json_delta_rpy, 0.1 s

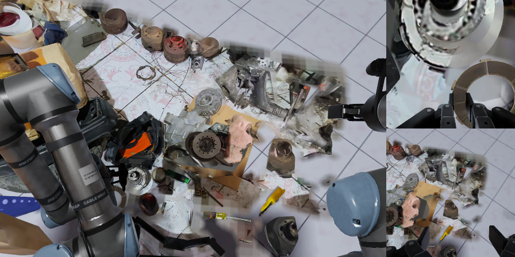R 373 -362 666, 44 -2 -90, 1 -100 3, 87. L 318 330 16, 0 0 -100, -97 -25 0, 21. Camera 11 -25 1280, 43 3 -90, 8 -100 1

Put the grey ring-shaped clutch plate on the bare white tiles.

{"left": {"position": {"x": -3.4, "y": -0.1, "z": 3.9}, "grip": 0.00}}
